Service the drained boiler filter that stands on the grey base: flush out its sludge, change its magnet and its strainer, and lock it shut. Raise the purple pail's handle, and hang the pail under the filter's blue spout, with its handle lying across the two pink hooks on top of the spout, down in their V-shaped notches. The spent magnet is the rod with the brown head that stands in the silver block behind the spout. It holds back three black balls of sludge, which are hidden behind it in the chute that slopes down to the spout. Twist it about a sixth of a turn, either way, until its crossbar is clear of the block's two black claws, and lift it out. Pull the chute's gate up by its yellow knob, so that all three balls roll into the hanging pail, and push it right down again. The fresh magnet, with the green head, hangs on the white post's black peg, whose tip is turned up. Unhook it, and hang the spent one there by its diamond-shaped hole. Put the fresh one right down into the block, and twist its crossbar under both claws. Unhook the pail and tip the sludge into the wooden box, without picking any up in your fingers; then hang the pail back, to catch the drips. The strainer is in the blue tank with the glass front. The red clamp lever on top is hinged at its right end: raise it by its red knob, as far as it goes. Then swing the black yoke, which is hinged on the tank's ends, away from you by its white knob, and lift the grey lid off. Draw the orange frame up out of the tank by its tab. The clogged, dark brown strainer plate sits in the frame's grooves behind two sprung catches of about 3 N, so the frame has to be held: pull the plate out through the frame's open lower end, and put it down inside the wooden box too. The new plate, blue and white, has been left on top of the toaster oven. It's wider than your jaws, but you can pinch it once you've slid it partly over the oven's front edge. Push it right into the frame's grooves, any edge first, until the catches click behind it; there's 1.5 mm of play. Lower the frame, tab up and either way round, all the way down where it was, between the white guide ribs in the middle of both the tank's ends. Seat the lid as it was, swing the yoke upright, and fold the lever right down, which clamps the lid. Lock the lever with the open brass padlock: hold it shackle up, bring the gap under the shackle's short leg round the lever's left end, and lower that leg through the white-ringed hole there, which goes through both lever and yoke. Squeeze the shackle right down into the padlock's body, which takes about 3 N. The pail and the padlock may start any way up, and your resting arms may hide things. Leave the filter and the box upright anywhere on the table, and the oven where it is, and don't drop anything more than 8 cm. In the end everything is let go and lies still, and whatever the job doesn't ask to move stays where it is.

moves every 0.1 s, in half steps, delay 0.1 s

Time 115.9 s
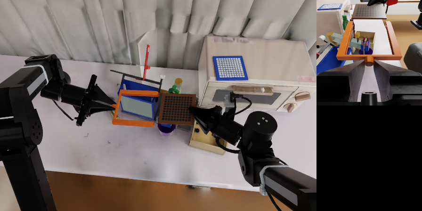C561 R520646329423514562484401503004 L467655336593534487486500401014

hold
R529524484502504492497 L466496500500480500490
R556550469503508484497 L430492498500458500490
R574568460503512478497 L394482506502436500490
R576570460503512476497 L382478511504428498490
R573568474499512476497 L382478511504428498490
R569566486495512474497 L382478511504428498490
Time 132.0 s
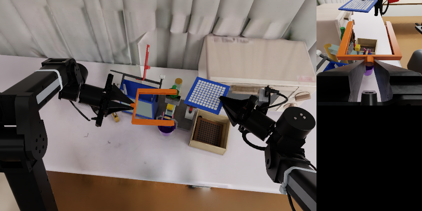C561 R540639332429514569486401506004 L482652334594532488487501401015

R476520461498454496497 L496504494
R489506477502480500497 L496504498
R498498494504494500497 L496502498
R500494498
R500496498
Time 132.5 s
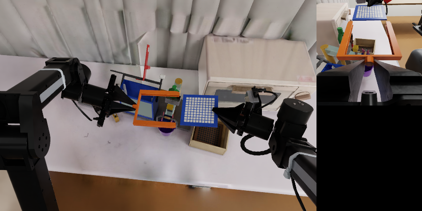C561 R536643326414517548483402505004 L482652334593533486485500401015

R500494498
R500494500
R500496500
hold
hold
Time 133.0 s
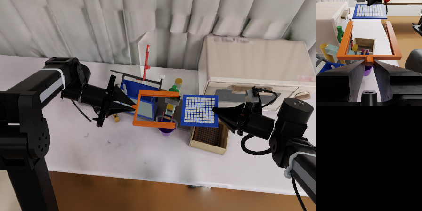C561 R536642326413516547484401504004 L482652334593533486485499401015

hold
R498504500
R496510502500500504497
R494516502
R492518500498500506497
R494512500
R496506500
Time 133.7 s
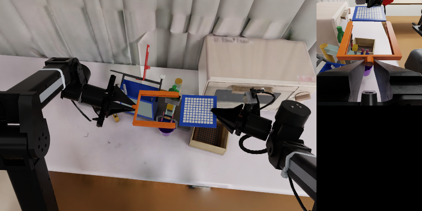C561 R535645327413514548486401502004 L482652334593533486485499401015

R490504501
R484508499
R480510501
R482510505
R480508505
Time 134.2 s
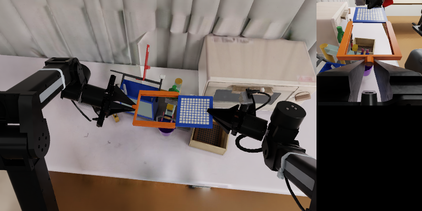C561 R532645327412513546486401501004 L482652334593533486485499401015

R480508505
R480506503
R478506503
R484504501
R488504499 L506500498
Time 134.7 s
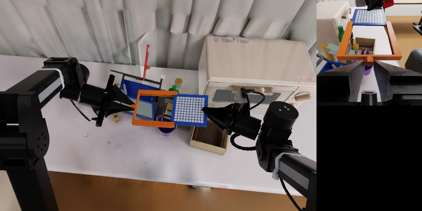C561 R529645328413514548486401502004 L481652334593533486486499401015

R494504498 L504500498
R496504498
R498504498
R498504498
R498504498
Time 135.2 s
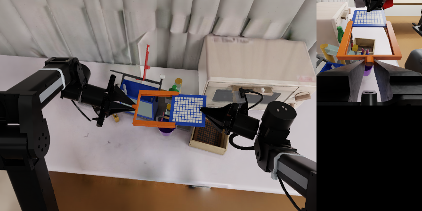C561 R528645328413513548486401502004 L482652334593533486485499401015

hold
hold
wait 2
R482504503
R466504506
R456504506
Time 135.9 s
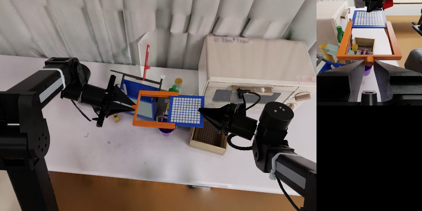C561 R524646328413514547486401503004 L482653333593534486485499401015

R456504508
R456504508
R456504508
R456504508
R456504508
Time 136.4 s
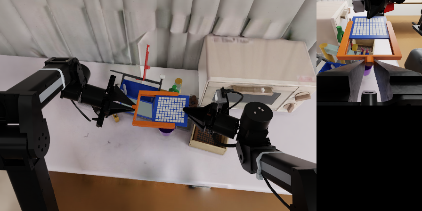C561 R514648329413514547486401503004 L482653333593534486485499401015

R460502508
R466502508
R472500506
R476500505
R476500505
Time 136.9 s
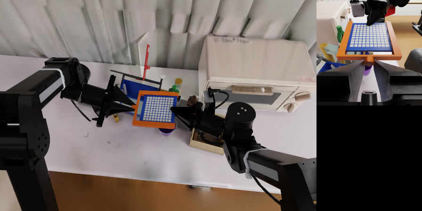C561 R506649330413514548486401504004 L482652334593533486485499401015

R476500505
R484500503
R494498502
R496498502
R496498502
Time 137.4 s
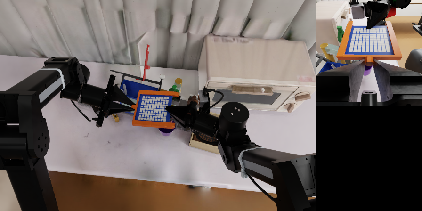C561 R503649331413514548486401503004 L481652334593533486486499401014

R496498502
R496498502
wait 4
L504500498
L504500498
hold
hold
L504500498
R498500498500498502519 L504500498
R498500498500498502519
R502500498500500500514
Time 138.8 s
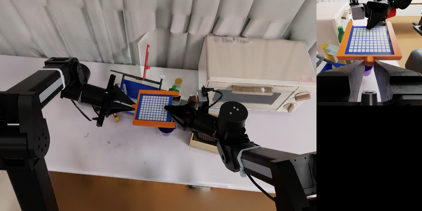C561 R502649331413514547486401503014 L483652334593532485485499401015

R510502503 L488504505
R508502504 L488504503
R506502502 L492504500
R504502500 L496504500
R530498496 L498504500
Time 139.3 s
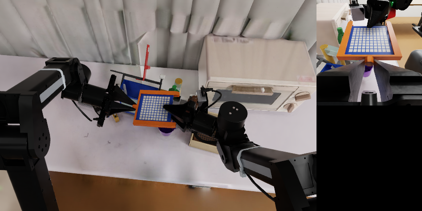C561 R502649331413514547486401503022 L482652334594532486485499401015

R554494493
R571492488505500490526
R571494482509500477526
R577496480518502455516 L496496494521510513490
R579500478525504441500 L493492486541522526490
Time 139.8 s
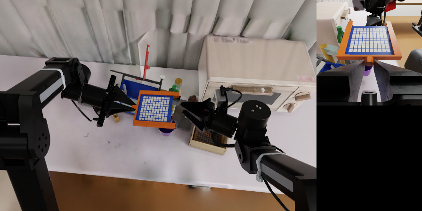C561 R517646330416520551477403499046 L482653333593534485485500401015

R581502478528506430500 L493484482556530533490
R583506479528508428500 L495482484560532533490
R585504481530508428500 L493484486560534533490
R587500483530508428500 L493482490560534533490
R587498483530508428500 L492476494560536531490
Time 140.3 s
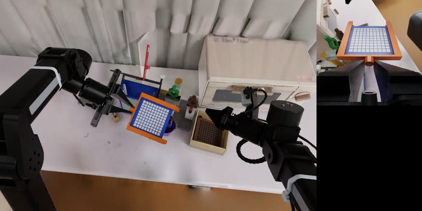C561 R537645325438545564431429483048 L480649329578561486459531414014

R589494485530510428500 L492472500562538529490
R589494485530510428500 L490464507560540527490
R587496483530510428500 L493458510560544527490
R573494486525508439500 L493448518557548525490
R562492491521506449500 L493442522555550523490
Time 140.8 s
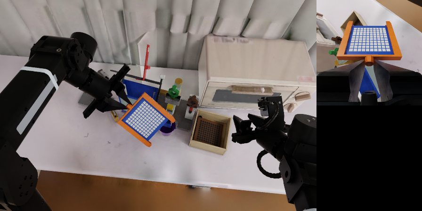C561 R557644322472553580404481479048 L479641330559580496429550450014

R536492496512502471500 L496446534551552525490
R514496499507500488500 L498456544550550529490
R500496502 L503474560550546535490
R498496502 L506486570552542539490
R498496502 L509502582554536543490
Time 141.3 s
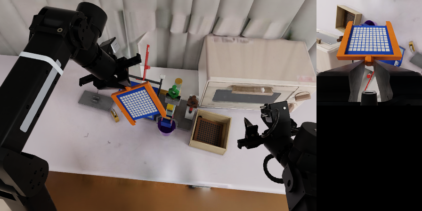C561 R563644321483551584402500480048 L479630340539591512408539504014

R498496500 L511510592557530545490
L514516599557524545490
L516518603556520543490
L510508572540512528490
L502498540523504513490
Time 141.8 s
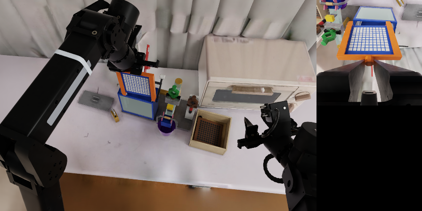C561 R563643321483550585402500480048 L482636358515591539405503530014

L499488518510500503490
L501488514508500500490
L501490514508500500490
L501492512508498500490
L501492510506498500490
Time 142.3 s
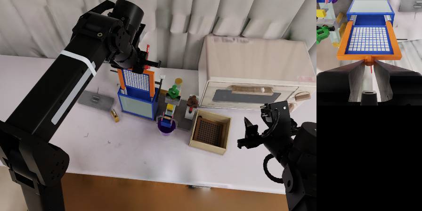C561 R563643321483550585402500480048 L482636359514590541405501531014

L500492506
L500494504
hold
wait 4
L500508500
L500516500498502500490
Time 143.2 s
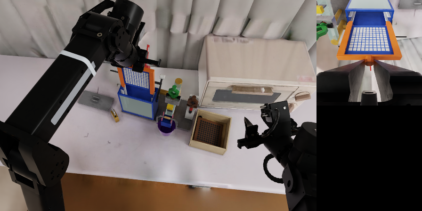C561 R563643321483550585402500480048 L482635360514589543405501530015

L500526500
L500530500
L500532500
L500526500
L500516500
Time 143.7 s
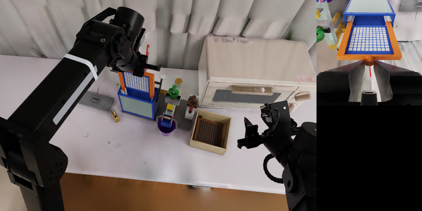C561 R563643321483550585402500480048 L482641360514590542405500530015

L500508500
hold
hold
L502532498
L502560500
L502578500
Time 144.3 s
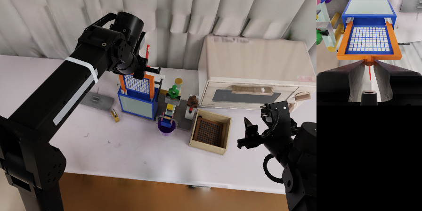C561 R563643321483550585402500480048 L482647360514590542405500530015

L500578502
L502578502
L502580502
L502570502
L502556504
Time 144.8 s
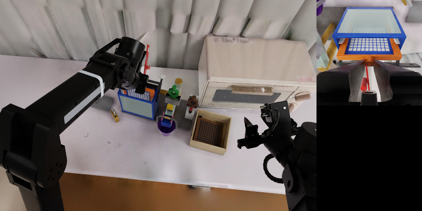C561 R563643321483550585402500480048 L482665360514590542405500530014

L502542504
L500538502
L500524500
L500512500
L500506500
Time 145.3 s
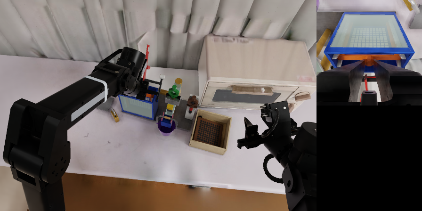C561 R563643321483550585402500480048 L482671360514590542405501531014

L500506500
L500506500500500500514
L500506500500500500514
L500506500498500500512
L500506496
L500504496
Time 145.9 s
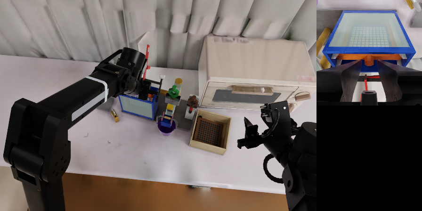C561 R563643321483550585402500480048 L482671361514589543405501531027

L500504494
L500504496
L500504496
L500502496
L500502496
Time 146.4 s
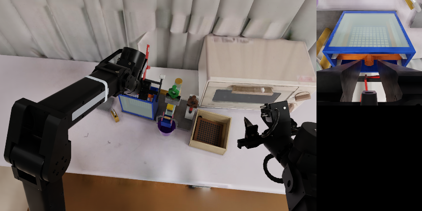C561 R563643321483550585402500480048 L482671361514589542405501531027

L500502496
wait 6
L495478490
L493456480
L475452491502496500515
L465456512508492498515
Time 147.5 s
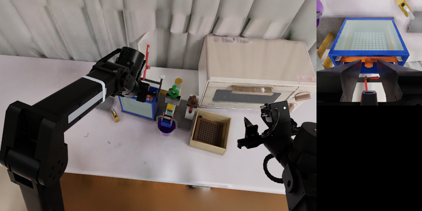C561 R563643321483550585402500480048 L480667356513591539405501531033

L428472530508486500509
L404476537510484499500
L390482546518486501500
L395486552524492501500
L403500557534500498500
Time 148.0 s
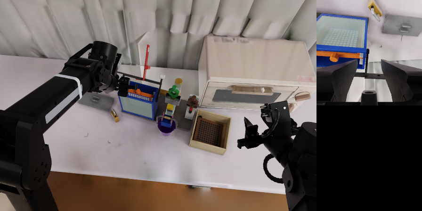C561 R563643321483550585402500480048 L459666361508589544402499519042

L409510557542504498500
L422534544542510496500
L436548532540514496500
L451562517532516494500
L460570506528516494500
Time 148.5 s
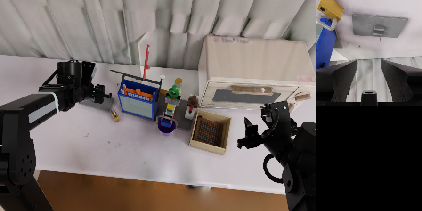C561 R563643321483550585402500480048 L440682364514579560403500523042

L470564500524514495500
L474558499522514495500
L487522511520510497500
L493494518516506501500
L499476522514502501500
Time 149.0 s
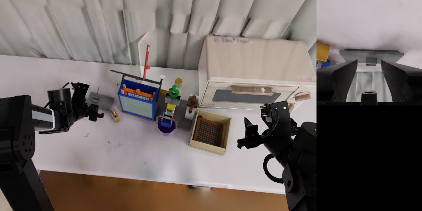C561 R563643321483550585402500480048 L436696360522574563405503530042

L499480518510502501500
L499482516510502501500
L499482516508502502500
L499484514508500502500
L498490508
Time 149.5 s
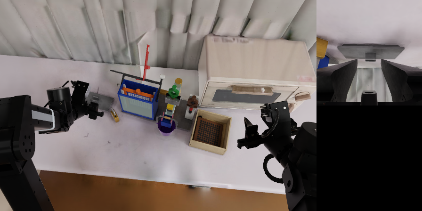C561 R563643321483550585402500480048 L436694362523572566405501531042

L498496504
hold
hold
L505514514
L508528528
L510536532
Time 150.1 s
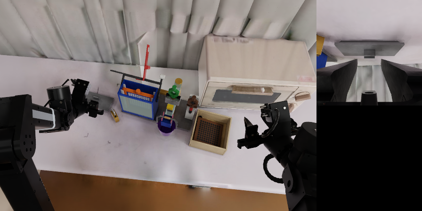C561 R563643321483550585402500480048 L436695365522570568405500531042

L510534528
L505520518
L500510506
L498504500
L498504500
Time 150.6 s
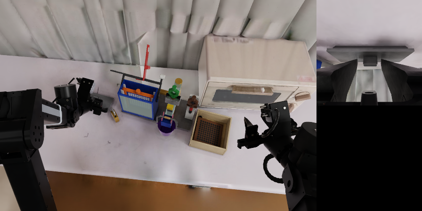C561 R563643321483550585402500480048 L438699369523570567405500531042

L498504500498498500460
L498504500498498500460
L498504498498500500472
L500504498498500500477
L500504498498500500477
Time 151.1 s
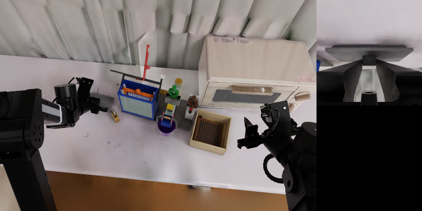C561 R563643321483550585402500480048 L438699370522570568405500531024

L500504498498500500477
L500470496498500496490
L500436496496502494490
L504394500497504486490
L508372506499504480490
L520370495499504488490
L527374486502504498490
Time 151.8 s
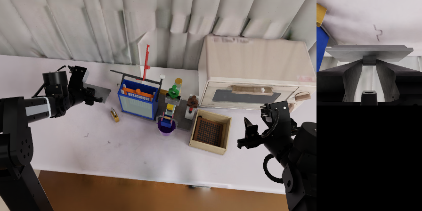C561 R563643321483550585402500480048 L438678369528570565406509532024

L539378482507502512490
L539378482511500521490
L555392479511498525490
L567406478511498525490
L591448481507498516490
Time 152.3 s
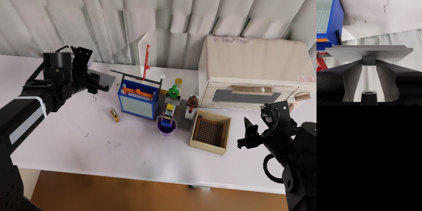C561 R563643321483550585402500480048 L449655364520570568406494533024

L605480484504496504490
L610516488500494494490
L608534492497494486490
L596544499497492482490
L588542501499494480490
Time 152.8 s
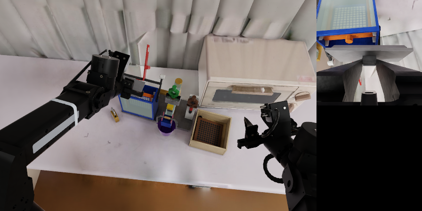C561 R563643321483550585402500480048 L476659359520573566406496533024

L550518507501494486490
L519494509506496492490
L501480512508496496490
L501480512508498498490
L501482510506498498490
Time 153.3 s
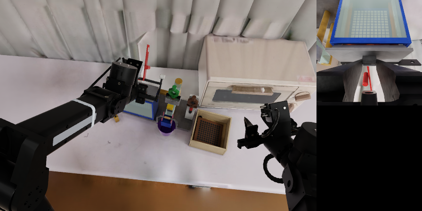C561 R563643321483550585402500480048 L482663359522573565405501532024

L501482510506498498490
L500486508
L500490506
L500496504
hold
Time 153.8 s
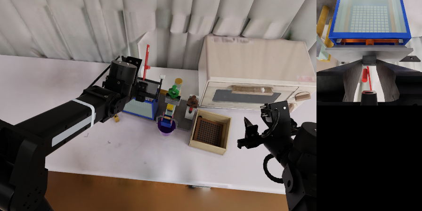C561 R563643321483550585402500480048 L482662360522571567405501531024

hold
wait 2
L500510498
L500518496500500502490
L500528496
L500532496
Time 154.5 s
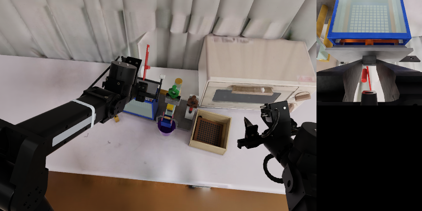C561 R563643321483550585402500480048 L482663360522571567405500530024

L502522498
L502510498
L502508498500500500515
L502508498500500500515
L502508498500500500514
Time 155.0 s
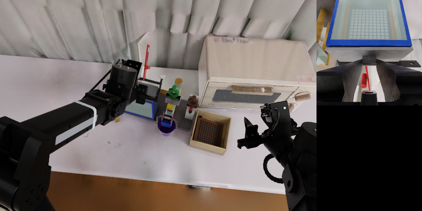C561 R563643321483550585402500480048 L482665360522570568405501530030

L502510496
L502508496
L500504496
L500502496
hold
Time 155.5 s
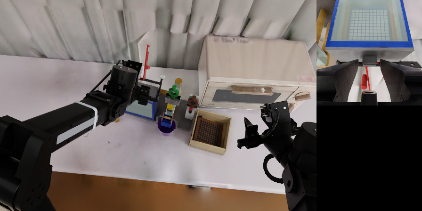C561 R563643321483550585402500480048 L482666360522570568405500530038

hold
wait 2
L495478486
L491454474
L501454482498500502487
L514470493492500502487
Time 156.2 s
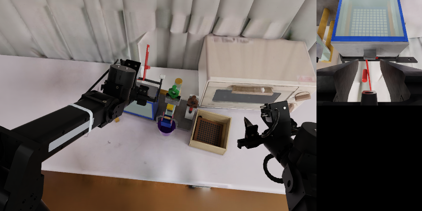C561 R563643321483550585402500480048 L481660357522570568405500530036

L543492516482500505492
L564502537474500507500
L577512544470500510500
L574516540467500512500
L560516531472500510500
